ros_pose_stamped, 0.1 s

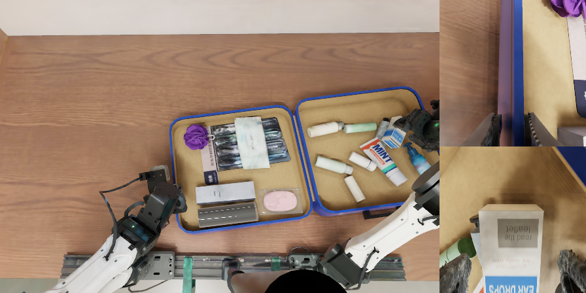R 382 -511 58, 40 24 -88, -46 -78 -42, 64. L 206 160 44, 64 -16 -75, 13 -94 31, 15. Camera 18 16 914, 34 2 -94, 1 -100 -2
right_pose: {position: {x: 0.3817, y: -0.5108, z: 0.0576}, orientation: {x: -0.929, y: 0.281, z: -0.164, w: 0.177}}
right_gripper: {position: 0.0640}
left_pose: {position: {x: 0.2058, y: 0.1598, z: 0.0437}, orientation: {x: 0.929, y: 0.114, z: 0.329, w: 0.125}}
left_gripper: {position: 0.0146}

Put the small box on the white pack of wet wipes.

right_pose: {position: {x: 0.3781, y: -0.4996, z: 0.0395}, orientation: {x: -0.933, y: 0.280, z: -0.147, w: 0.172}}
right_gripper: {position: 0.0639}
left_pose: {position: {x: 0.2057, y: 0.1598, z: 0.0435}, orientation: {x: 0.929, y: 0.115, z: 0.329, w: 0.126}}
left_gripper: {position: 0.0075}
